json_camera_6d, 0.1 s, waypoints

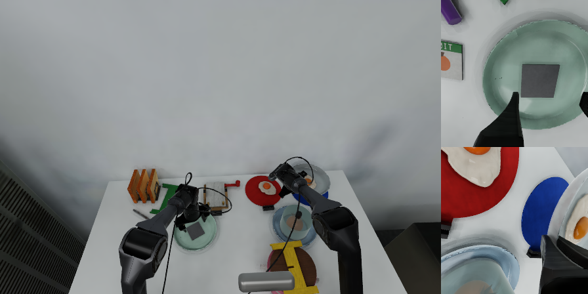R 331 183 1033, 44 40 80, 71 -70 -4, 6. L -108 311 955, 2 70 71, 86 -38 34, 77. Camera 959, -2 -70 -71
{"right": {"position": [0.331, 0.183, 1.033], "rotation": [-0.544, -0.592, 0.595, 0.713, -0.699, -0.044], "gripper": 0.006}, "left": {"position": [-0.108, 0.311, 0.955], "rotation": [-0.510, -0.605, 0.611, 0.860, -0.377, 0.344], "gripper": 0.077}}

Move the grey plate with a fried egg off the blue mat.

{"right": {"position": [0.270, 0.198, 0.971], "rotation": [-0.666, -0.520, 0.534, 0.633, -0.774, 0.036], "gripper": 0.000}, "left": {"position": [-0.107, 0.311, 0.955], "rotation": [-0.501, -0.610, 0.615, 0.865, -0.373, 0.335], "gripper": 0.078}}
